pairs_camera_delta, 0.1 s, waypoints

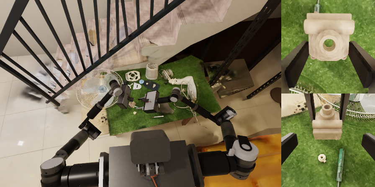R -15 76 1126, -77 15 62, 19 -88 45, 67. L -81 79 1153, 28 47 83, -17 88 -44, 39. Camera 1209, -2 -46 -89

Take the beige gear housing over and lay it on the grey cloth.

R: position x=-34 y=+7 z=+24 rotation rx=+0.0 ry=-0.1 rz=+0.0 grip=+1 | L: position x=-4 y=-1 z=+2 rotation rx=+0.1 ry=-0.6 rz=-0.3 grip=-7
